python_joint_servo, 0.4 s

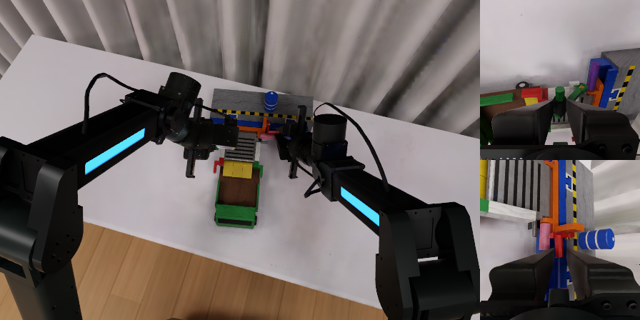R joints 17 134 79 15 -21 98, 522 -14 79, 57 56 -60, 69 7 72, 14. L joints -10 122 83 -33 15 75, 448 136 92, 23 -32 -92, 97 9 21, 14. Camera 149 6 763, 38 7 -92, 20 -98 0
right.servo_j([0.294, 2.333, 1.372, 0.258, -0.362, 1.714])
right.gripper.move(0.014)
left.servo_j([-0.172, 2.135, 1.451, -0.578, 0.269, 1.316])
left.gripper.move(0.014)

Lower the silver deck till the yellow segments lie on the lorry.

right.servo_j([0.299, 2.344, 1.365, 0.275, -0.358, 1.717])
right.gripper.move(0.013)
left.servo_j([-0.174, 2.125, 1.419, -0.542, 0.264, 1.308])
left.gripper.move(0.000)
